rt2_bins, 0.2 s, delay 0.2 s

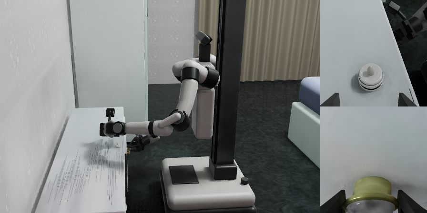R 435 -218 -188, 90 36 -24, 2 -58 -81, 43. L 516 46 50, -12 -88 -45, -99 14 0, 48. Base. Camera 415 1811 826, -8 -94 -34, -100 8 0

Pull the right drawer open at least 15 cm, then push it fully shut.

0 116 128 128 128 127 128 150 128 128 128 128 128 128 117 128 128 128
